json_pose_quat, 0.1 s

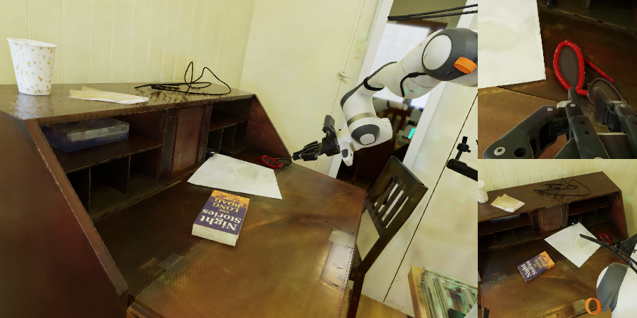R 526 -562 59, 83 2 -56, 13 -98 16, 23. Camera 349 596 410, 31 -89 -34, -90 -39 19
{"arm": {"position": [0.526, -0.562, 0.059], "rotation": [0.038, 0.877, 0.095, 0.469], "gripper": 0.023}}

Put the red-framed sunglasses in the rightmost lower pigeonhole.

{"arm": {"position": [0.537, -0.573, 0.058], "rotation": [0.053, 0.868, 0.097, 0.484]}}
